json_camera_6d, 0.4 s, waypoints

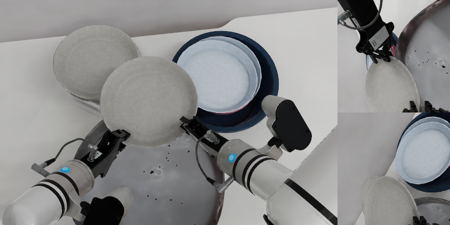R 35 28 774, -46 -29 84, 56 64 53, 4. L -86 52 763, 37 -34 86, -37 80 47, 19. Camera 939, 0 -33 -95
{"right": {"position": [0.035, 0.028, 0.774], "rotation": [0.686, -0.715, 0.136, 0.561, 0.639, 0.527], "gripper": 0.004}, "left": {"position": [-0.086, 0.052, 0.763], "rotation": [0.851, 0.495, -0.175, -0.369, 0.800, 0.473], "gripper": 0.019}}

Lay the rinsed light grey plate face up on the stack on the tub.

{"right": {"position": [0.036, 0.027, 0.775], "rotation": [0.687, -0.715, 0.133, 0.563, 0.638, 0.525], "gripper": 0.000}, "left": {"position": [-0.086, 0.050, 0.765], "rotation": [0.851, 0.496, -0.174, -0.370, 0.800, 0.473], "gripper": 0.000}}
